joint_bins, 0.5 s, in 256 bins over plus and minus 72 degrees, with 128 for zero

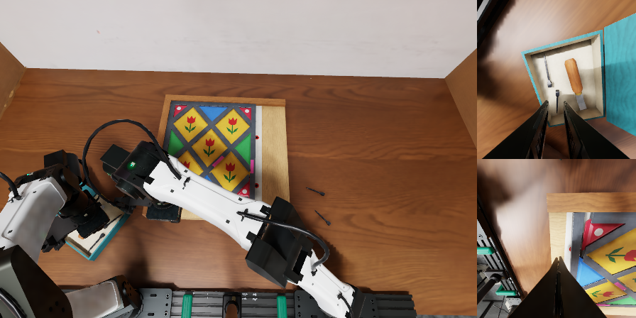R joints 64 134 129 -85 0 -26, 215 151 120, -1 1 -100, 100 -3 -1, 0. L joints 23 84 47 -57 -6 -110, 185 359 61, -10 10 -99, 71 71 0, 20. Camera 48 -1 751, 43 -1 -90, 1 -100 2

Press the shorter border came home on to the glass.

128 129 128 128 128 128 2 128 128 128 128 128 128 57
